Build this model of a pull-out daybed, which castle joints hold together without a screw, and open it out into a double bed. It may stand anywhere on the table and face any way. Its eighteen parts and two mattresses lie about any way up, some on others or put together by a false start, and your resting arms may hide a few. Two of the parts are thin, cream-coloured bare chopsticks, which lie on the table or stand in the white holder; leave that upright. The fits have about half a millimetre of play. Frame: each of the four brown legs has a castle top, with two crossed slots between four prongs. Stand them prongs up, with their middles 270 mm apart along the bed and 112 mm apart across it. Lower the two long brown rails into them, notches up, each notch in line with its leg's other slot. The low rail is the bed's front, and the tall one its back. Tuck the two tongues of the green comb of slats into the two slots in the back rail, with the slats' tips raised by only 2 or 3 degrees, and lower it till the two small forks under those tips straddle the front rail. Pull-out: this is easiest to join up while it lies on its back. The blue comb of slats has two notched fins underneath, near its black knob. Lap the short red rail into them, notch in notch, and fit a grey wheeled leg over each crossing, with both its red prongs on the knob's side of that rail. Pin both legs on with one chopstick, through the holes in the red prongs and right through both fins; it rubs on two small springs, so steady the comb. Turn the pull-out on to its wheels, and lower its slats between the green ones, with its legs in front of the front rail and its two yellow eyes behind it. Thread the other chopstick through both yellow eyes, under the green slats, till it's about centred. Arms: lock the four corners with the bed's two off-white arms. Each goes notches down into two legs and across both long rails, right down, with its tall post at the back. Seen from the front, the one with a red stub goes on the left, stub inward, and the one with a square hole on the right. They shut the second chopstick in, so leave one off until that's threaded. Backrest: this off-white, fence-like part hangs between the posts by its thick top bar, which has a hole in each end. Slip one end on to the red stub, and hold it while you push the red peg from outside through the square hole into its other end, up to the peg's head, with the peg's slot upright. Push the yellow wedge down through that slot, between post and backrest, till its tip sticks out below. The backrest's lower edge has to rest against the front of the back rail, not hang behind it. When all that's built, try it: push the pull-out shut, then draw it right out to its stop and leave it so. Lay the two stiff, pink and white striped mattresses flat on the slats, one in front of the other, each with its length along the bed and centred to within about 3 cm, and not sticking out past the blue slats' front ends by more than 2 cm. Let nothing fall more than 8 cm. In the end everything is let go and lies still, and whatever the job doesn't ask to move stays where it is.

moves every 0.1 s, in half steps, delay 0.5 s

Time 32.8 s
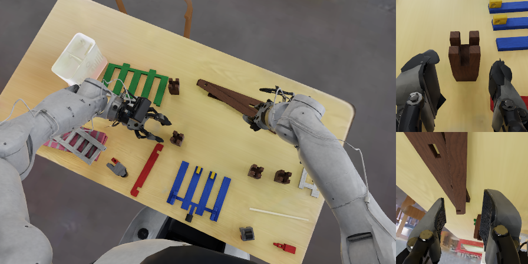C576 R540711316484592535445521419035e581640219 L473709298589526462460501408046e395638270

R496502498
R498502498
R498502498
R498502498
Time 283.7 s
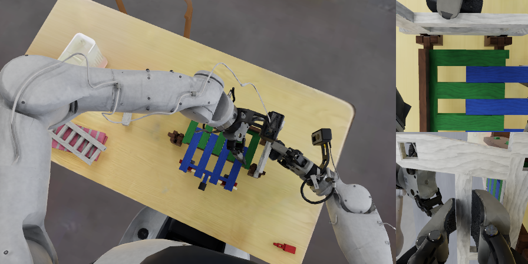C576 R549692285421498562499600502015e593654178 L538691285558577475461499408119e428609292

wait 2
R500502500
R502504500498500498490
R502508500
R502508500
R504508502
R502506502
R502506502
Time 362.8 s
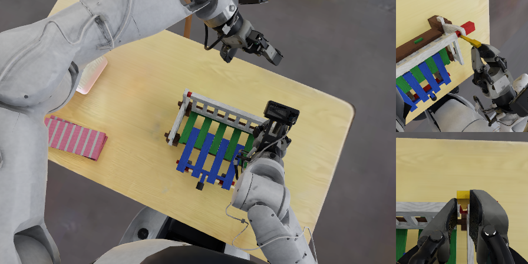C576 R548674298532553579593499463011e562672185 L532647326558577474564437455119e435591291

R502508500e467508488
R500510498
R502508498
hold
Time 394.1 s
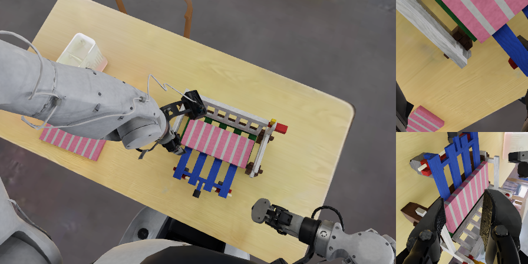C576 R536676239422553533458416536035e609612151 L475689293521597515556500417114e422559279

L398500505500422500500
L398500505500422500500e424520456
L400500507500422498500e436512453
L394500509500422500500
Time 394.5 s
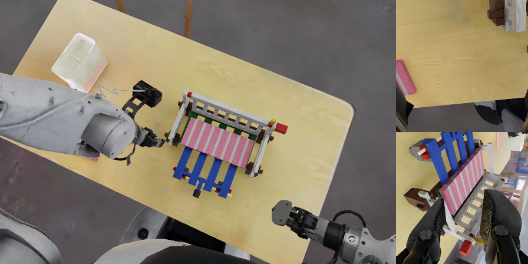C576 R542672239421551535461415537035e608609146 L453689295510597524592500461114e403562275

L394498511502422500500
L396498513502422500500e472492461
L394498511502422500500e488482469
L391498515502424504500
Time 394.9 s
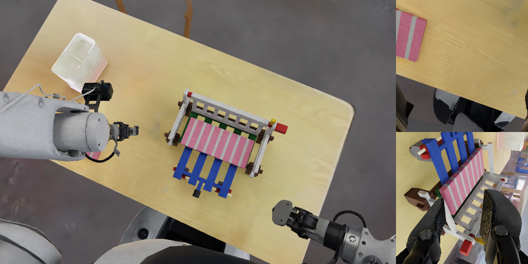C576 R542672239421551535461415536035e608609146 L432689295496597525599500517114e386567267

L393502513502424504500
L414522512502440502500
L432542509502456502500
L462572502500476502500
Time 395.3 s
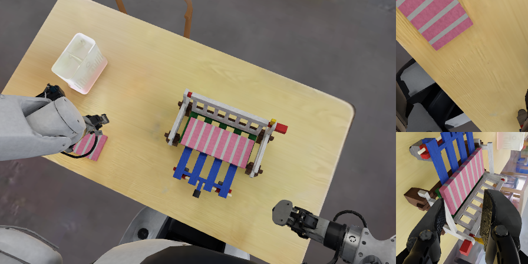C576 R542672239421551535461415536035e608609146 L412689296484597518574499567114e378567259

L482594497498492502500
L496600494e445644481
L496598494e443668449
L502574498
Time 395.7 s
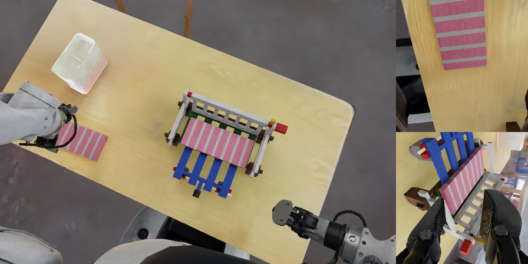C576 R542672239421551535461415537035e608609146 L396693298478597511539499592114e375572257

L510550502
L498520506e493542480
L496508500e495524484
L494502496
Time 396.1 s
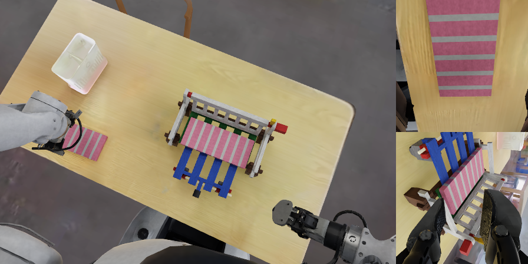C576 R542672239421551535461415536035e608609146 L392712297475596509536500593114e368591255

L492502496
L494502498
hold
hold
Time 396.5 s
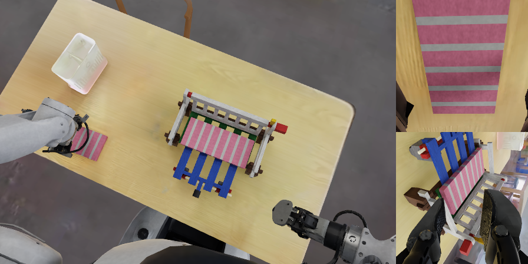C576 R542672239421551535461415536035e608609146 L394718298477597509535499594114e364606250

L496500500
L496500500
hold
hold
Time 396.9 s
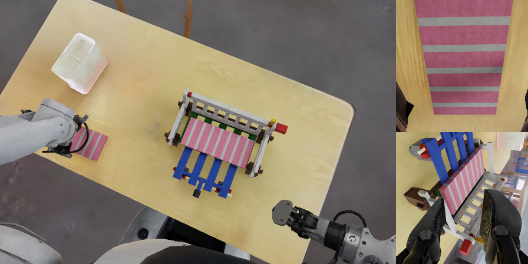C576 R542672239421551535461415536035e608609146 L394718298477597509535499594114e364608249

hold
L494508502
L492516502
L494530502
L492540502
L494540502e506530500
L494534502e506518506
L494520504
L498512502
L500506502
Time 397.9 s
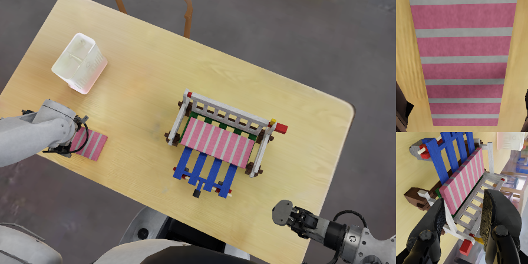C576 R542672239421551535461415536035e608609146 L392723298476597510536500593114e364612248

hold
L502500500500500500460
L502500500500500500460
L502500500500500500460
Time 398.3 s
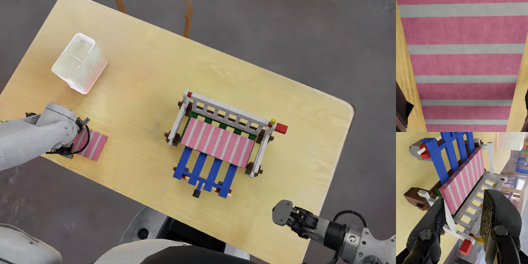C576 R542672239421551535461415536035e608609146 L390728299476597509535500594114e365616247

L502500498500500500460
L502500498500500500460
L502500498500500498460
L504496500
